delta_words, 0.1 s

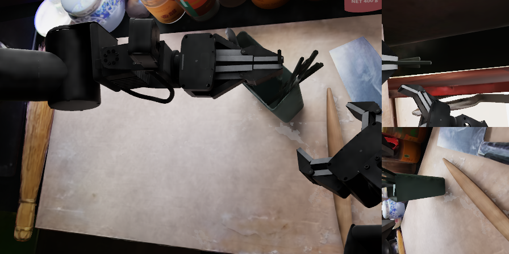R -25 561 140, -48 64 59, -77 1 -64, 82. L -87 507 228, 98 16 -8, -10 11 -99, 5. Camera 735, -36 89 27, 93 37 0

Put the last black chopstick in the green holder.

R right 0 tipaway 0 open 1 L right 1 down 7 tipaway 0 close 5
